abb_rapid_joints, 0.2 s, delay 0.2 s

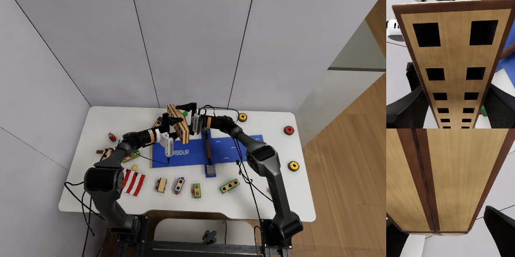R joints 27 141 -107 -72 -58 -8, 461 125 211, 17 99 -3, 48 -6 88, 95. L joints -1 103 -54 81 -52 18, 404 112 225, 49 -81 -31, -48 4 -87, 63. Camera -82 42 1089, 48 1 -88, 2 -100 0
T_ROB_R: MoveAbsJ [26.8,140.7,-106.7,-72.3,-57.8,-7.7], vmax, fine, tool0;
T_ROB_R: g_MoveTo 95.2;
T_ROB_L: MoveAbsJ [-0.7,103.4,-53.8,80.8,-52.5,18.0], vmax, fine, tool0;
T_ROB_L: g_MoveTo 63.1;

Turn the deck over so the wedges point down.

T_ROB_R: MoveAbsJ [21.6,130.5,-94.7,-70.9,-58.7,-10.7], vmax, fine, tool0;
T_ROB_R: g_MoveTo 95.5;
T_ROB_L: MoveAbsJ [-0.8,103.2,-54.2,81.2,-52.4,17.9], vmax, fine, tool0;
T_ROB_L: g_MoveTo 49.5;
